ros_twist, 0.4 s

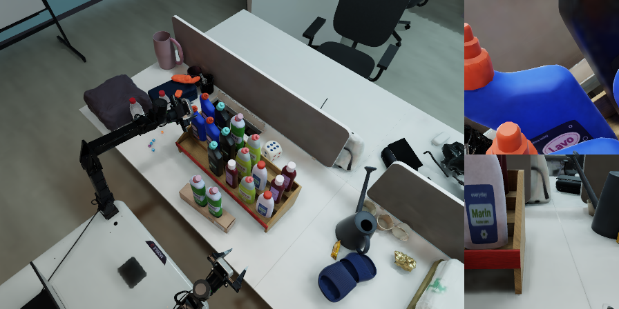R 249 -309 175, 100 -3 -3, -3 -100 2, 88. L 545 281 319, 94 -12 -32, -29 -79 -54, 57. Camera 46 -476 1364, 37 37 -85, 71 -70 1

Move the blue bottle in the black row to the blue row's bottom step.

right_twist: {linear: {x: 0.000, y: 0.000, z: 0.000}, angular: {x: 0.00, y: 0.00, z: 0.00}}
right_gripper: {position: 0.088}
left_twist: {linear: {x: -0.071, y: -0.083, z: 0.043}, angular: {x: 0.05, y: -0.05, z: -0.01}}
left_gripper: {position: 0.058}
